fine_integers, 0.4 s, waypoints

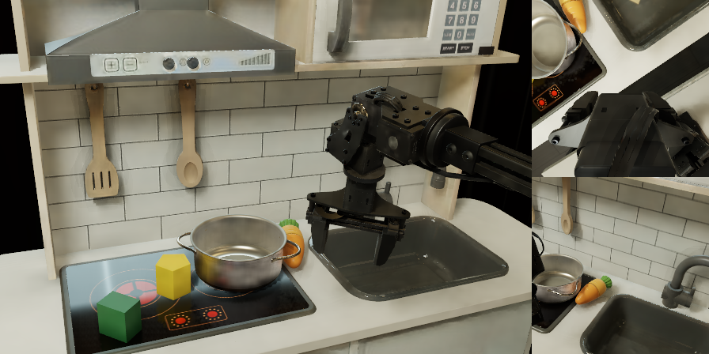R 233 34 109, 21 -8 -97, -59 -81 -6, 51. Camera -207 318 396, 85 -36 -39, -38 -93 3
23322,3422,10893,29540,-9669,3543,5120

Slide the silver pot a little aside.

32149,7665,9870,26806,-15745,3439,5120
